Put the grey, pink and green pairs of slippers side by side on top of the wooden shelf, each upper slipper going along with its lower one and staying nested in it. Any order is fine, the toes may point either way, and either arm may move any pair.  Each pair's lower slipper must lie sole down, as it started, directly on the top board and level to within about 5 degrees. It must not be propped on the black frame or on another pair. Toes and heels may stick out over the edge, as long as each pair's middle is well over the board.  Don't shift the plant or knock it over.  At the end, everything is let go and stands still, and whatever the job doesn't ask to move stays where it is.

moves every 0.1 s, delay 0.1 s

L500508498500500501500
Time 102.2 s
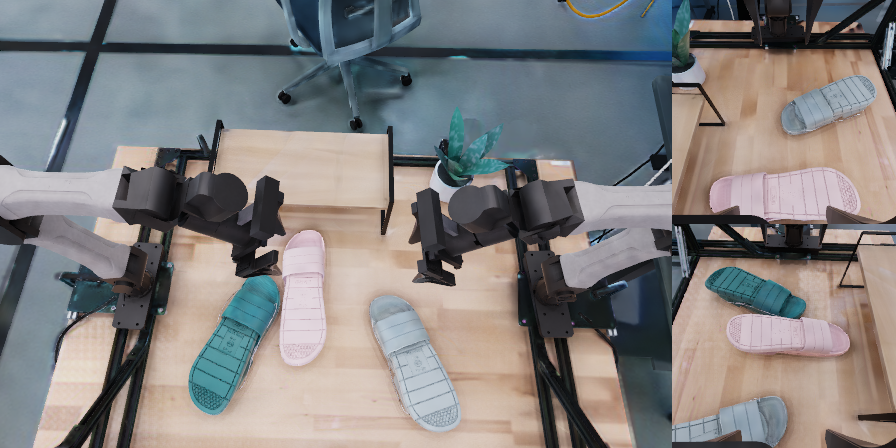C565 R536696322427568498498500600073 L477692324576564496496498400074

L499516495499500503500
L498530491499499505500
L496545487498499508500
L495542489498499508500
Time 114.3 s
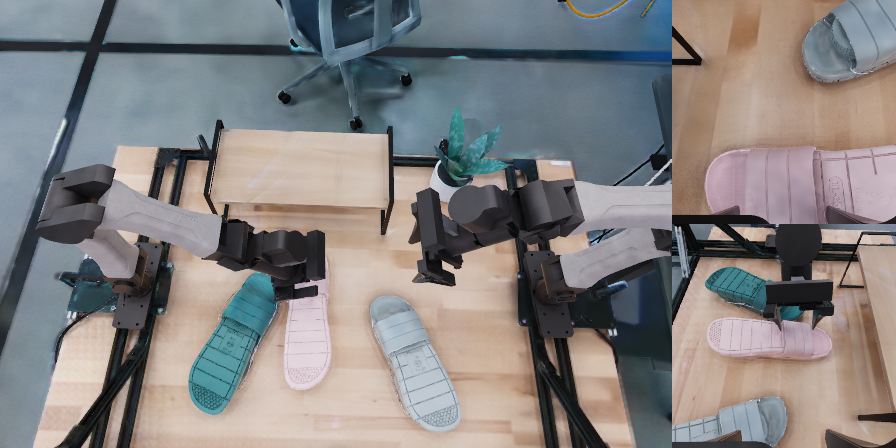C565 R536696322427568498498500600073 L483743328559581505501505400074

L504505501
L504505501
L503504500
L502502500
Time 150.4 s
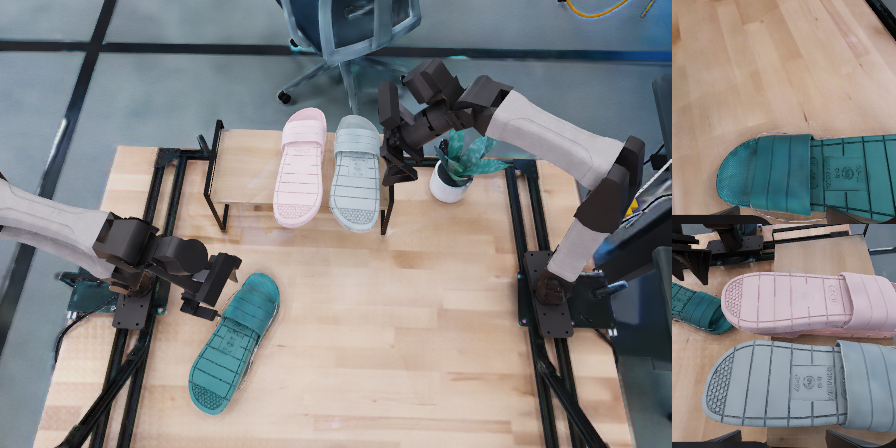C565 R526699369429570492501512599073 L446731314562576480464505407074

R507490466503502503500 L501504500
R511494459502502502500 L500504500
R508492466501501502500 L500503499
R508491467502502503500
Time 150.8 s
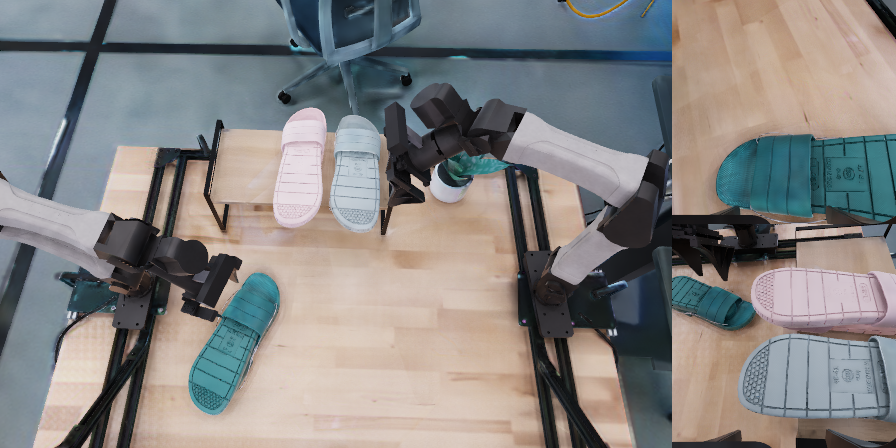C565 R528698359429570493500509600073 L446732315562576480463506407074

R509493467502502503500
R512496461502502502500
R510494467
R509493468501502502500
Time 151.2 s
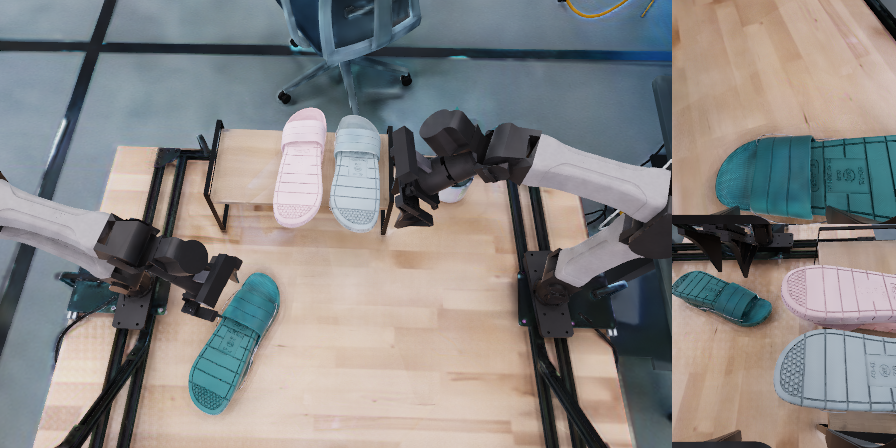C565 R530698347428569494498506600073 L446732314562575480463506407074

R509495467501503502500
R512498463501503501500
R511497467
R510496475500504501500
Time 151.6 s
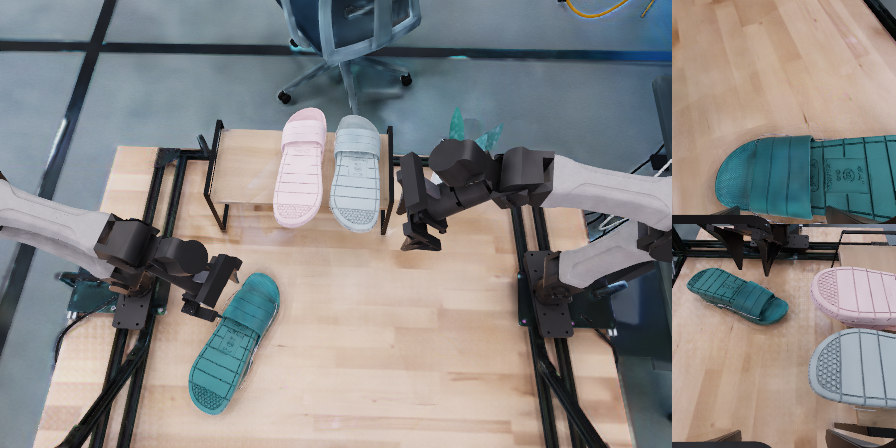C565 R532697334428569495495502600073 L446732314562575480463506407074

R508497480500504501500
R509499482500504501500
R508499482
R508498485
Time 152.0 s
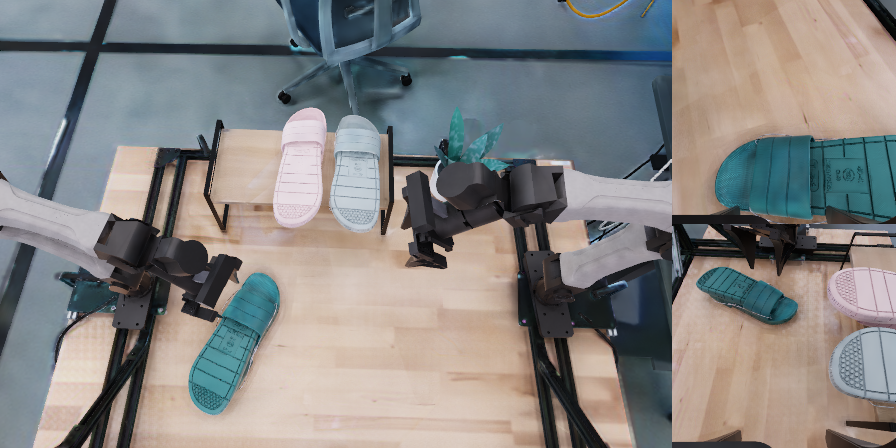C565 R533696328427569497496501600073 L446732314562575480463506407074

R507498489
R507498490499502501500
R507499490
R506499490
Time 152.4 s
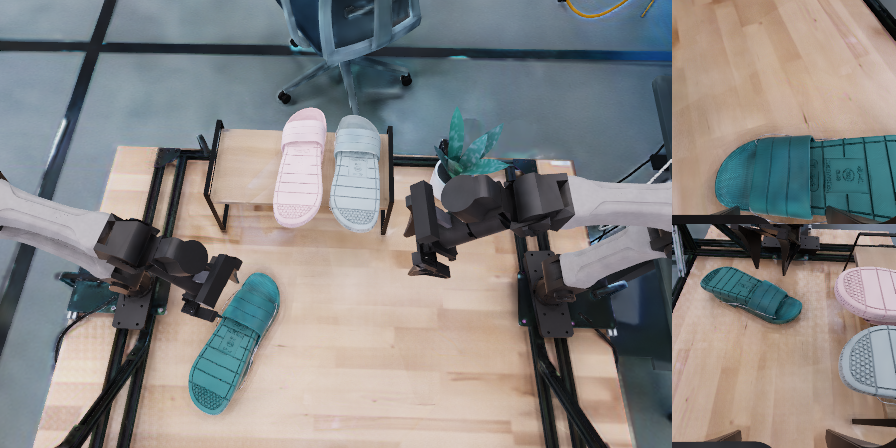C565 R534696325427568498497500600073 L446732314562575480463506407074

R507499489
R506498492
R506498495
R506499497
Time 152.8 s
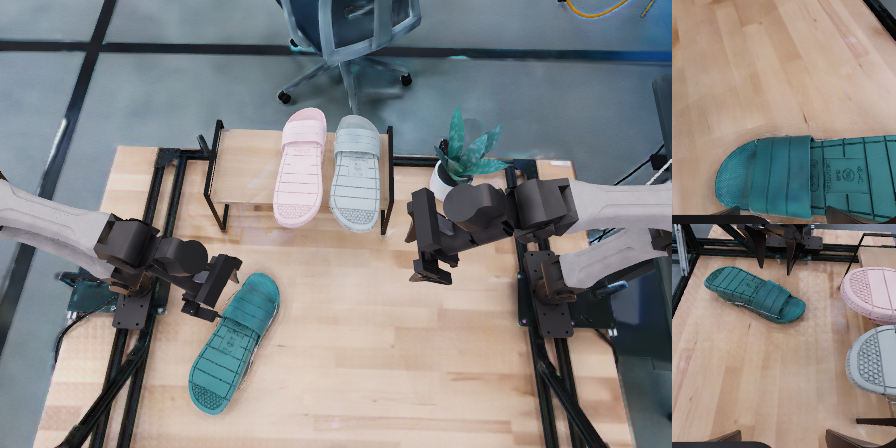C565 R534696322427568498497499600073 L446732314562575480463506407074

R506499498
R505499497
R505499497
R504498497
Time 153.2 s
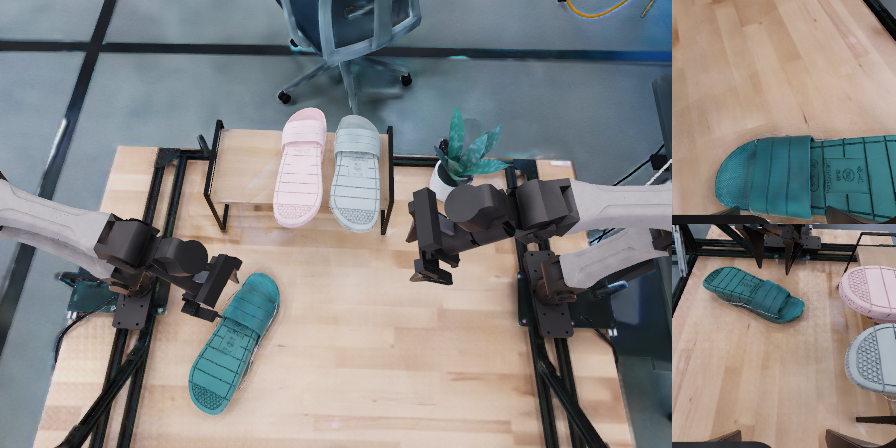C565 R535696322427568499498500600073 L446732314562575480463506407074

R503499498
R502501499
R501502499
hold
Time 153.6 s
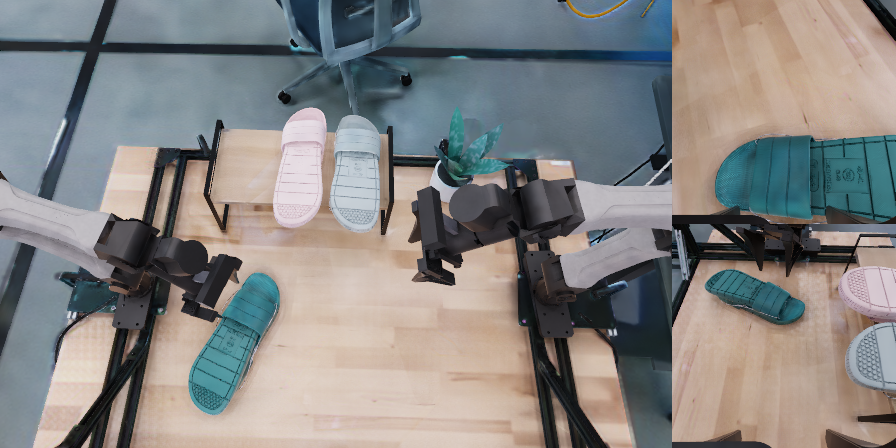C565 R536695322426567498498501600073 L446732314562575480463506407074

hold
hold
L506508497
L510515494
L514518492
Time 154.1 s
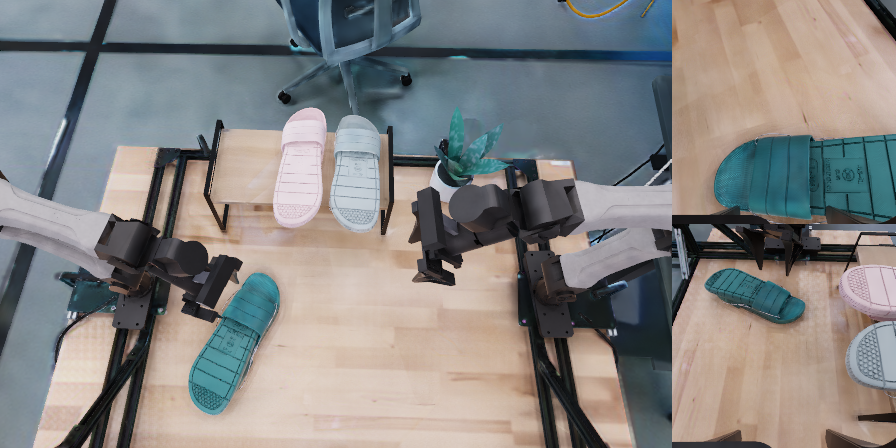C565 R536696322426568498499501600073 L446734313561576479462505408074

L517514493499499497500
L518505495499498495500
L518500497498498493500
L516500499499498494500
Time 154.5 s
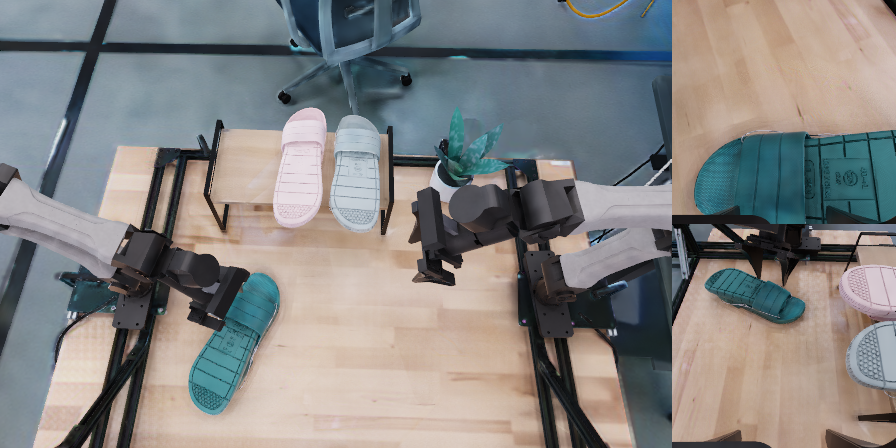C565 R536696322426568498498501600073 L448740312559578478461504408074

L512504500499498496500
L510506501499498497500
L509505501499498497500
L509504502500498496500
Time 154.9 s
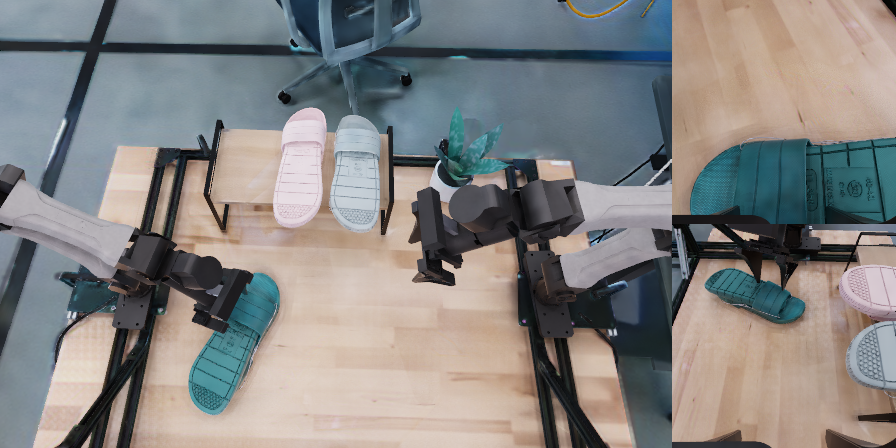C565 R536696322426568498498501600073 L449742311559578478461504408074

L509503503500498496500
L509500503500498496500
L509498502500498497500
L508497502500498497500
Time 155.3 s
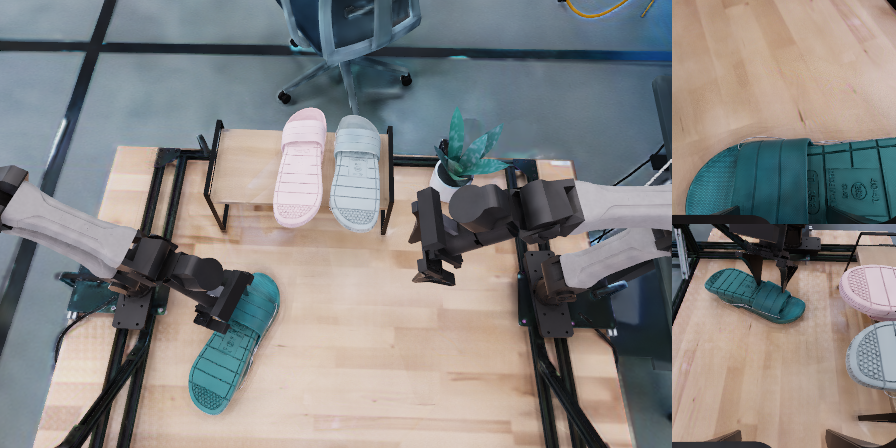C565 R536696322426568498498501600073 L449744311560577478461504408074

L507497502500498497500
L507497503500498497500
L507497503500498497500
L506498502
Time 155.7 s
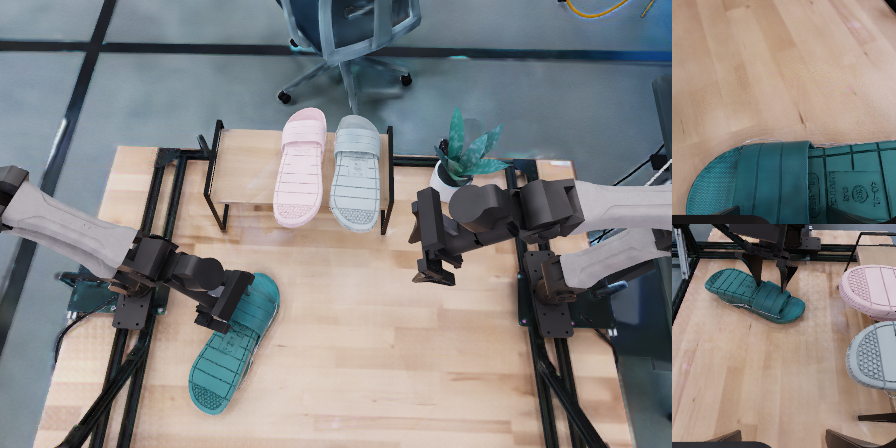C565 R536696322426568498498501600073 L450743311561576478461505408074

L504499501
hold
hold
hold
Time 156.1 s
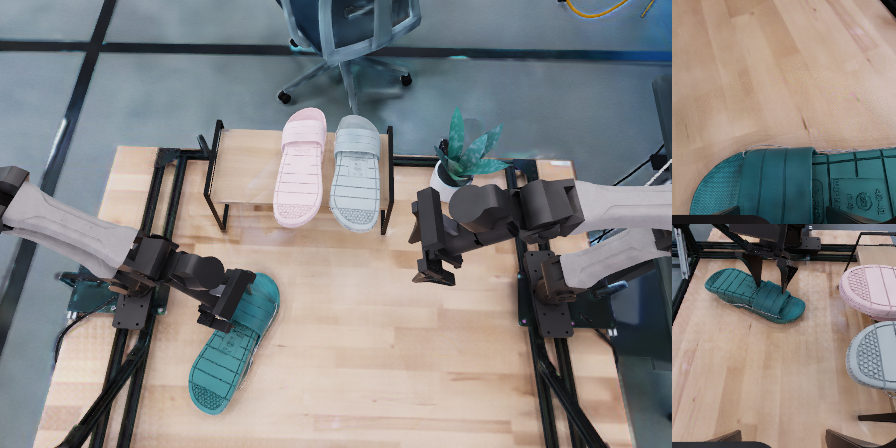C565 R536696322426568498498501600073 L452743311563575479462505408074

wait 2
L500501504
L501501507
L502501509
L503500508
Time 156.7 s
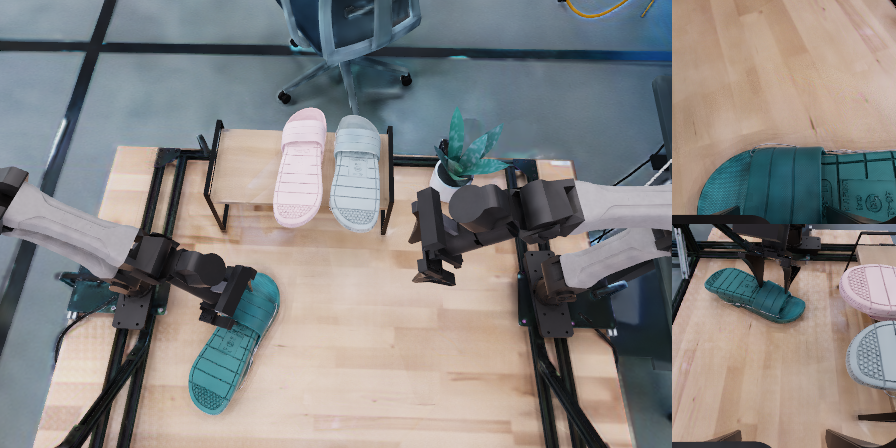C565 R536696322426568498498501600073 L452743314563575481465506407074

L502502504495503502500
L502503504491503504500
L502504503486502505500
L502504500483503506500
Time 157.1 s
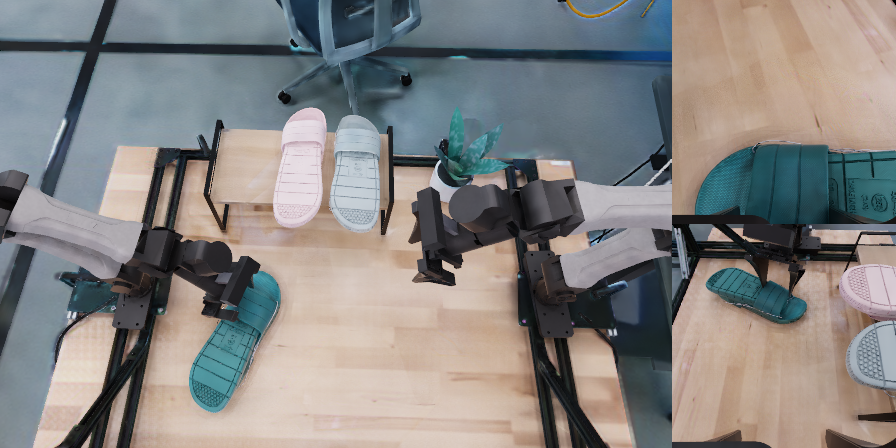C565 R536696322426568498498501600073 L452745316560576474466494406074

L502504498482504506500
L502503497483504505500
L502500497489504502471
L502497497495504500471
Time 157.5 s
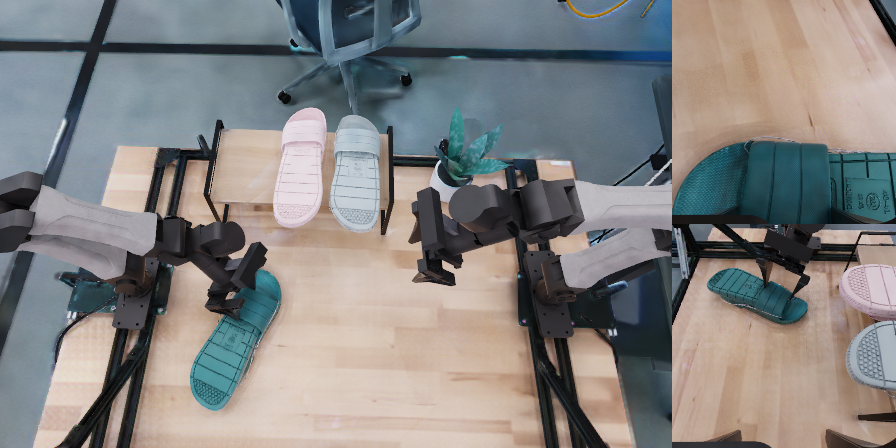C565 R536696322426568498498501600073 L452747316555574461467476409073

L502497498499503500475
L502497497499503500476
L502496497499503500476
L502496497499503500476
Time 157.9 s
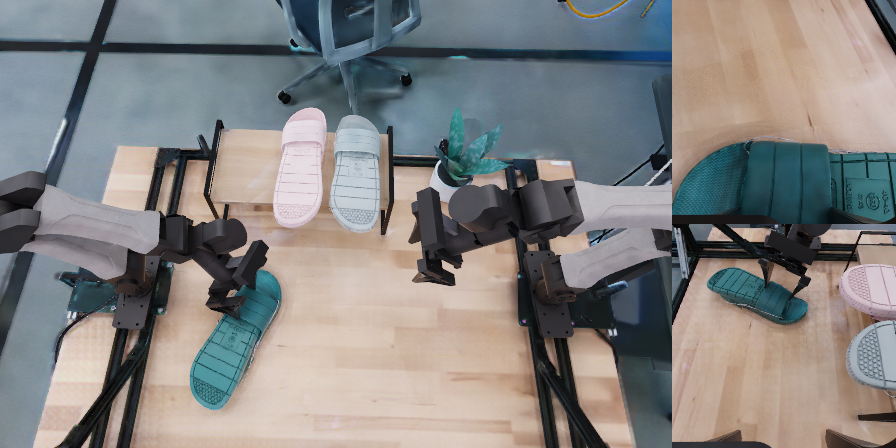C565 R536696322427568498498501600073 L452748316554574459467474409070

L501490495
L500485493
L499471491
L499459490
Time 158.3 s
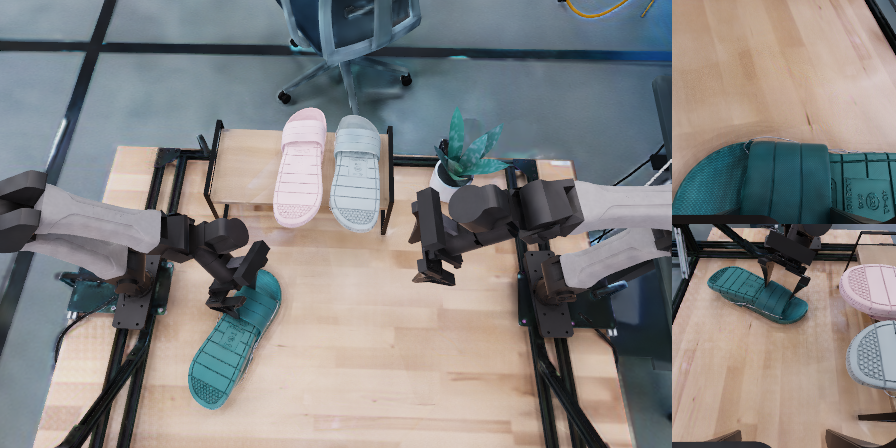C565 R536696322427568498498501600073 L452747316552575459465475410070

L501462491498499497490
L503474494498498497490
L500488496498498500490
L498494497498498501490
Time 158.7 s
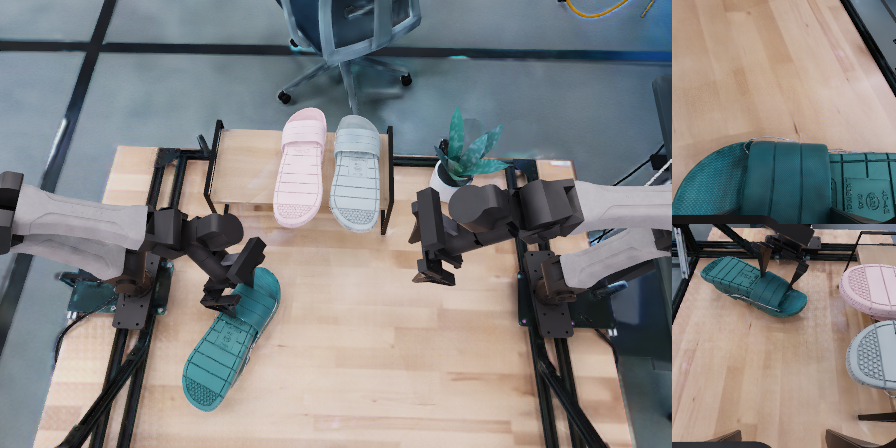C565 R536696322427568498498501600073 L452739315553574459464476410070

L501492496
L504491496498498498490
L505491497498499498490
L505491498498499497490
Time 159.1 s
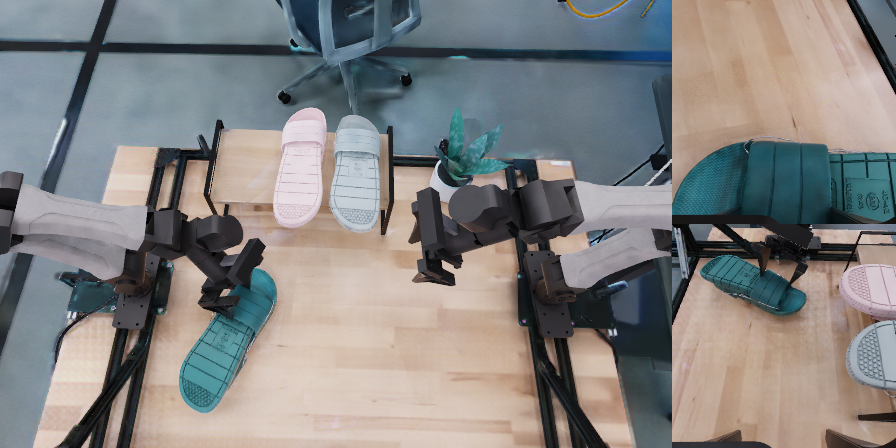C565 R536696322427568498498501600073 L451739314552575459466474410070

L505493499499500497490
L503495499
L502498499
L502499499
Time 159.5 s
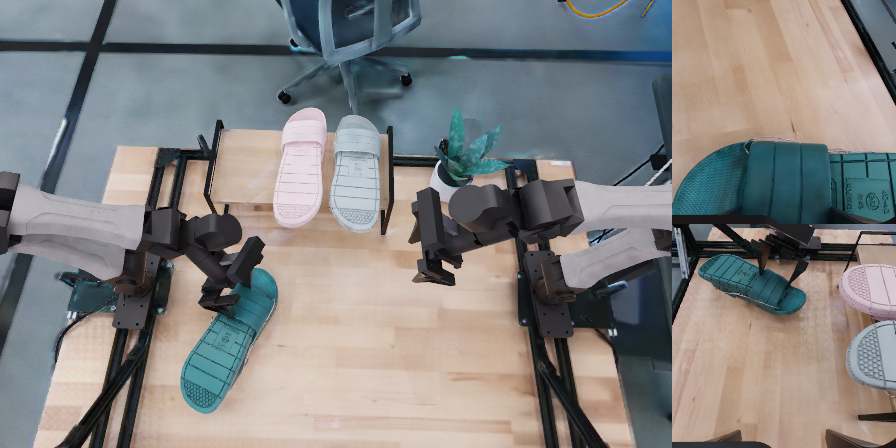C565 R536696322427568498498501600073 L452737314554574459466474410070

L502499499
L502499499
L502499499
hold
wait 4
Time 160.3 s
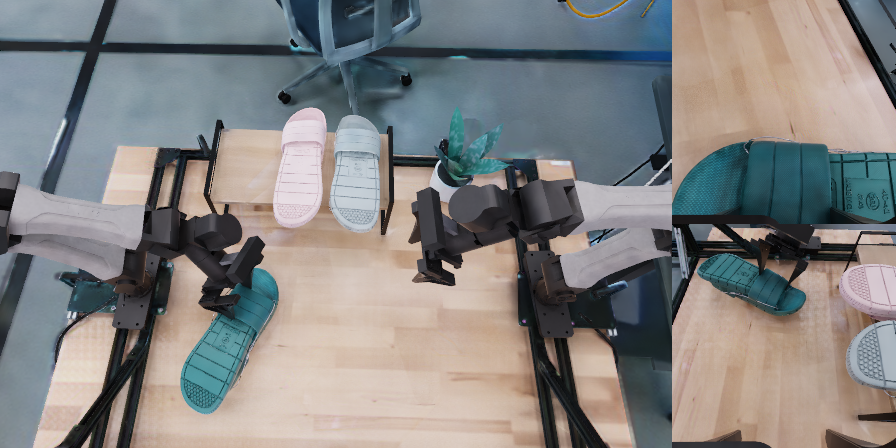C565 R536696322427568498498501600073 L452737314554573458465474410070

hold
hold
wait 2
L497492506500498501490
L496484511501497500490
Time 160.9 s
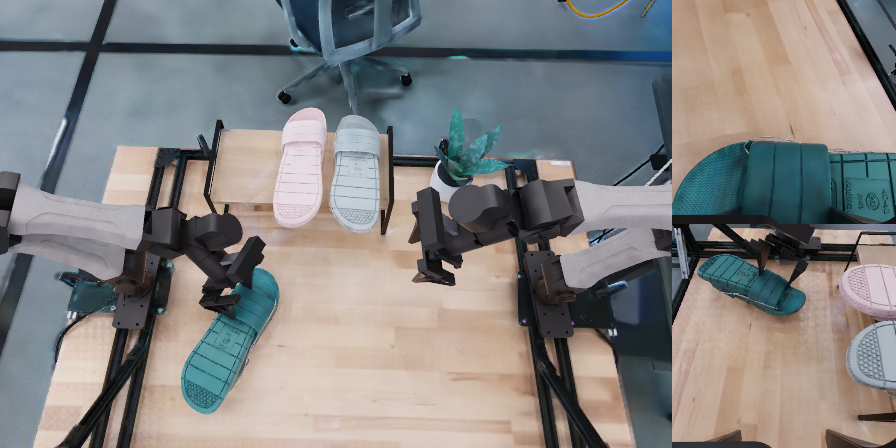C565 R536696322426568498498501600073 L452737314554573458465474410070

L491469519501495501490
L485459526501493502490
L479451533501492503490
L474451535501492506490
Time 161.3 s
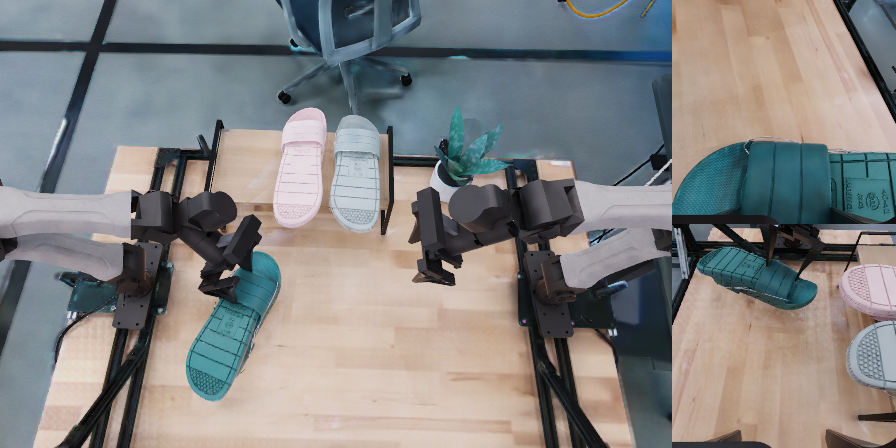C565 R536696322426568498498501600073 L454725321561571463471477407070

L470454537500493508490
L468458537499494509490
L470465540497494510490
L473470542496495511490
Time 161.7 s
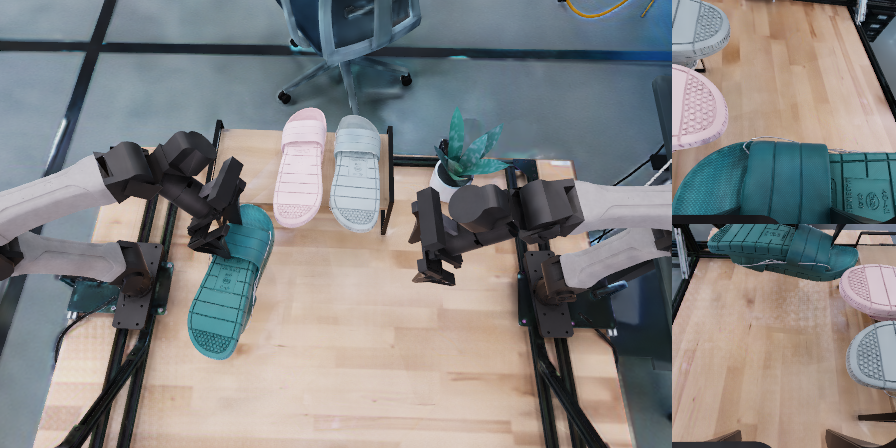C565 R536696322426568498498501600073 L451703341567570477486481403070

L478479535495498510490
L482485528495500508490
L484490522495501507490
L486495511494501506490
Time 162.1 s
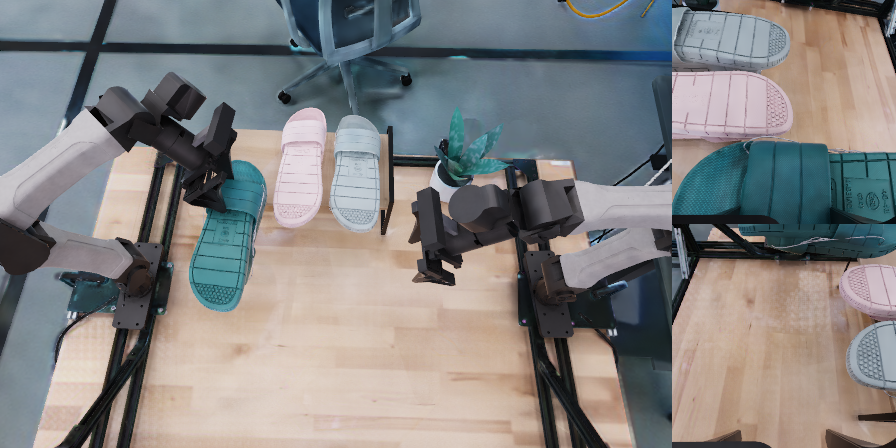C565 R536696322426568498498501600073 L449694358566573482494481402070

L489497515495501505490
L491499519495500505490
L493499528495499505490
L494501521495499504490
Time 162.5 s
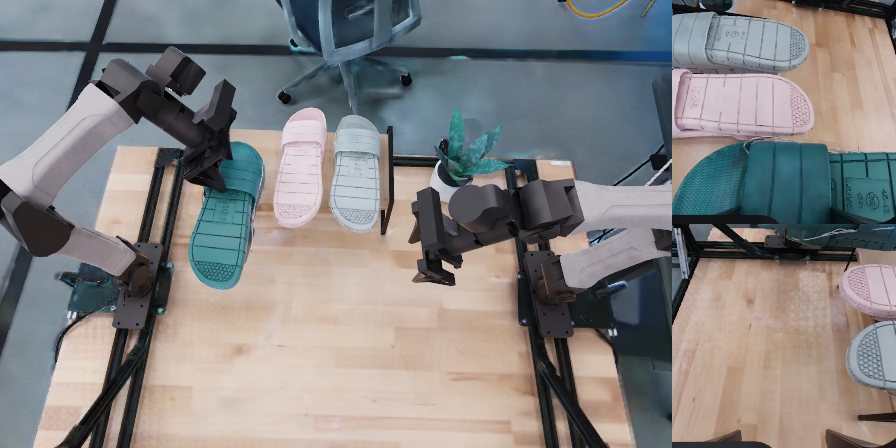C565 R536696322426568498498501600073 L449691368565574483496481402070

L494506520495500504490
L494509520494501503490
L496510526494501503490
L495510521495500503490
